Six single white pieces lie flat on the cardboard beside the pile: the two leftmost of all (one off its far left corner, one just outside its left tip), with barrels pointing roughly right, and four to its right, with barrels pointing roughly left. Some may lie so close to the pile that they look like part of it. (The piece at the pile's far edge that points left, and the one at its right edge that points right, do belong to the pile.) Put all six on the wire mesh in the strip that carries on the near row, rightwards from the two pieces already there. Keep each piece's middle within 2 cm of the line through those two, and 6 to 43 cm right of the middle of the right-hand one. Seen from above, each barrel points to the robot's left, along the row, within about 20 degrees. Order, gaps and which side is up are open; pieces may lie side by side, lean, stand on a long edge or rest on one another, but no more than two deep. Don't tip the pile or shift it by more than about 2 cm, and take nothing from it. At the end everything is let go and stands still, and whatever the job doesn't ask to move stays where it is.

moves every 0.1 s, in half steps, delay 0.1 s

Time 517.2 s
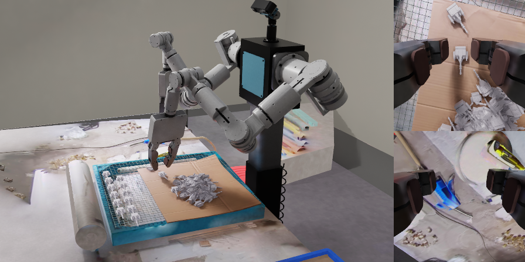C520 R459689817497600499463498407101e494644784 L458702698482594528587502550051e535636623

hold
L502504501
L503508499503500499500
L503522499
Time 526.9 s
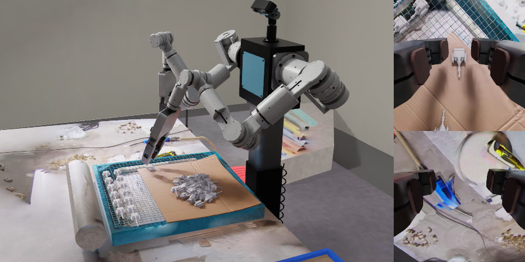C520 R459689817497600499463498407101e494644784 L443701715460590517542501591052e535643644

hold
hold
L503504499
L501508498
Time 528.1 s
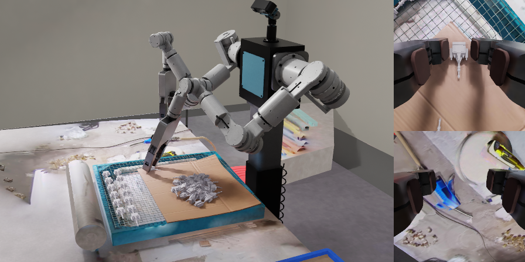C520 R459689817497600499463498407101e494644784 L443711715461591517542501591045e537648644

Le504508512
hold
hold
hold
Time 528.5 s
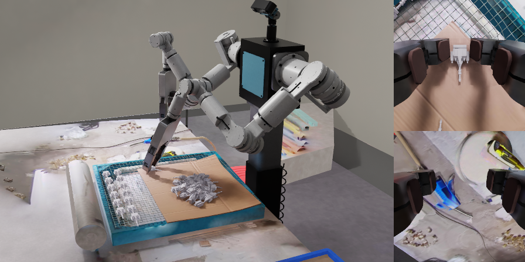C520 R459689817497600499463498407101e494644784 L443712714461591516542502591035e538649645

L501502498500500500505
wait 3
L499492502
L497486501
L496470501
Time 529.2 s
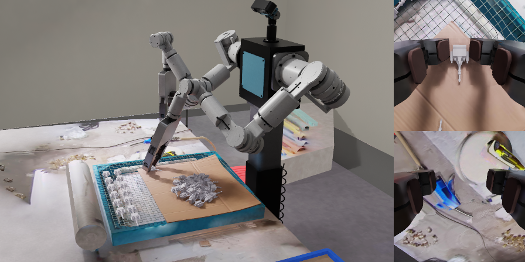C520 R459689817497600499463498407101e494644784 L443711715461591517542502591035e538648645

L493454502
L493462502
L495476502
L497488501
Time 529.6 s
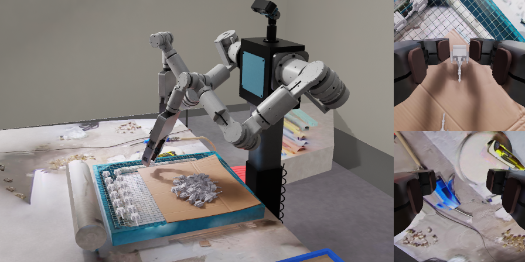C520 R459689817497600499463498407101e494644784 L442704715461591517542502591035e536645646

L497496501
hold
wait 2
L496496501500504500500
L489492502499508502500
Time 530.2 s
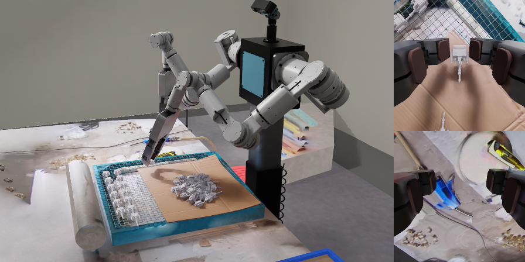C520 R459689817497600499463498407101e494644784 L442704715461591517543502590035e535644646

L461482507497522508500
L437472516496536511500
L409476518493550519500
L389486524491560524500
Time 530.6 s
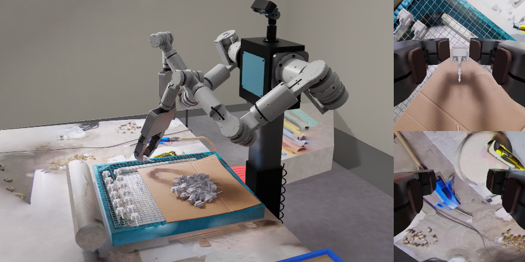C520 R459689817497600499463498407101e494644784 L432700719460588524562507578035e532638645

L386504521490560528500
L394514524490558528500
L414524516492544523500
L434524513495530520500
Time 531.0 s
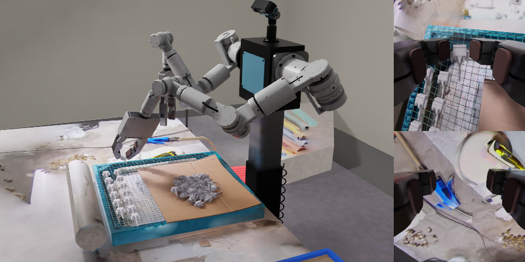C520 R459689817497600499463498407101e494644784 L409702724456582536586527543035e528628644

L464522506497516509500
L487518500499506502500
L496516494
L499518491
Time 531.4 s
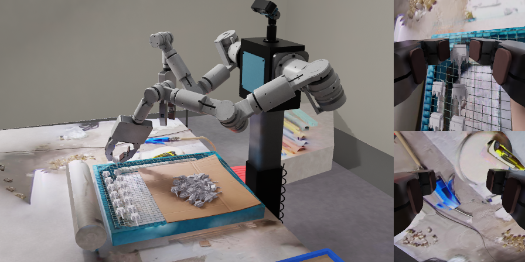C520 R459689817497600499463498407101e494644784 L402705725455580540588534532035e527625648

L500516494
L500516494
L499510496
L501506496
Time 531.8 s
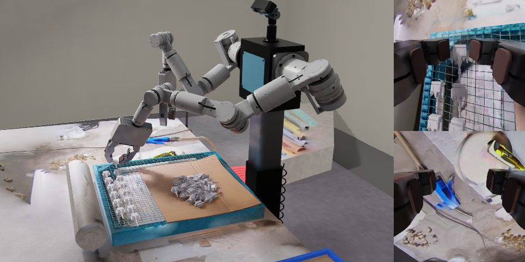C520 R459689817497600499463498407101e494644784 L402708725455579541588534532035e527626648

L501504498500500500517
L500504500500500500517
hold
hold
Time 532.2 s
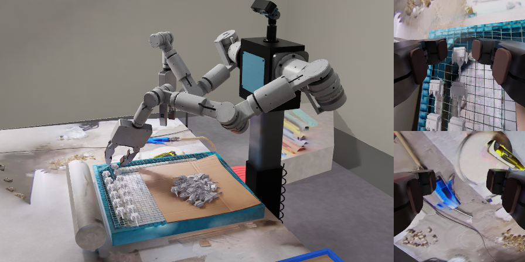C520 R459689817497600499463498407101e494644784 L402709724455579540588534533051e527626647

hold
hold
hold
hold
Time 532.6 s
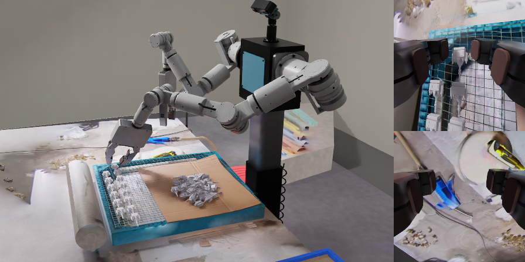C520 R459689817497600499463498407101e494644784 L402709724455579540588534533049e527626647

hold
hold
hold
hold
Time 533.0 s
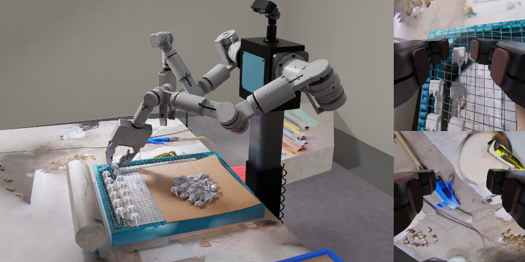C520 R459689817497600499463498407101e494644784 L402709724455579540588534533049e527626647

hold
hold
L500494500
L500490500
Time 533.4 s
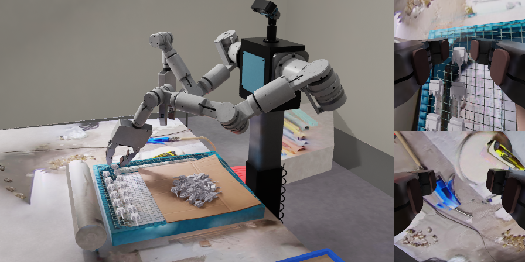C520 R459689817497600499463498407101e494644784 L402709724455579540588534533050e527626647

L498468499
L500446500
L504422501
L508410503
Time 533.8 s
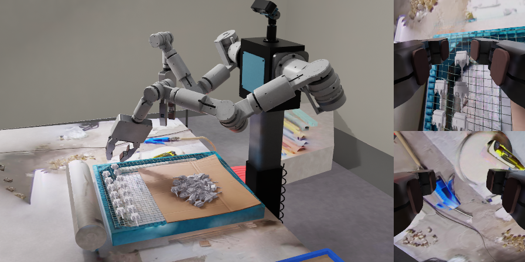C520 R459689817497600499463498407101e494644784 L403701724455580540589534532050e526624646

L526406511499500502540
L545406516499500502540
L551420518499500502525
L551432518500500500512
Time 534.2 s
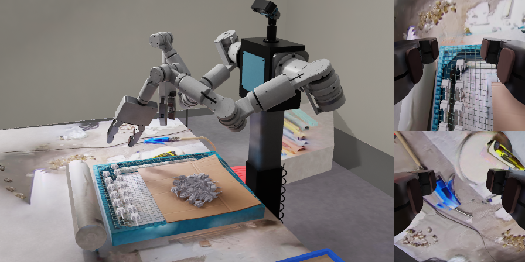C520 R459689817497600499463498407101e494644784 L410682727455579541588534533093e526620642

L534460512
L515482505
L506492502
hold
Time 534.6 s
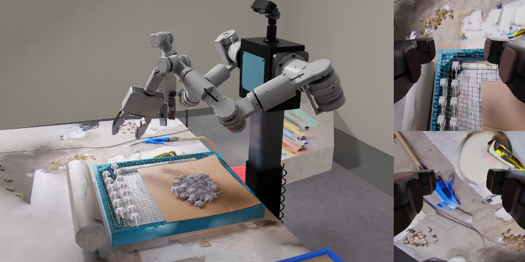C520 R459689817497600499463498407101e494644784 L416674729455579541588534532101e526620640

hold
hold
hold
hold
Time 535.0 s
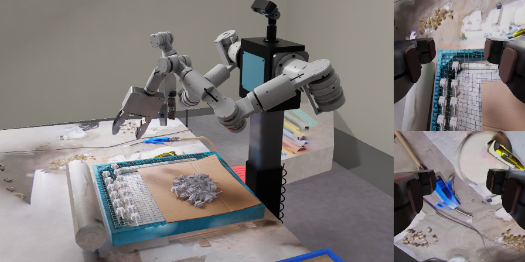C520 R459689817497600499463498407101e494644784 L416674729455579541588534532101e526620640

hold
hold
hold
hold
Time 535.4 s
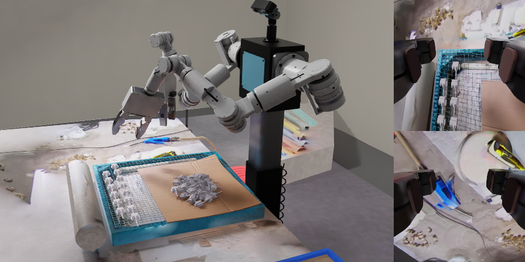C520 R459689817497600499463498407101e494644784 L416674729455579541588534532101e526620640

hold
hold
hold
hold
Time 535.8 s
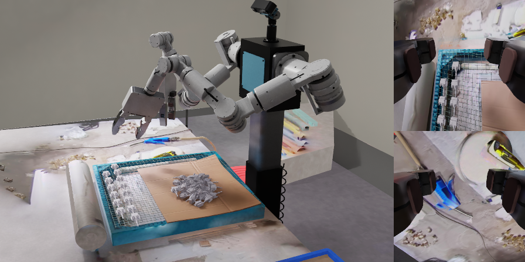C520 R459689817497600499463498407101e494644784 L416674729455579541588534532101e526620640

done
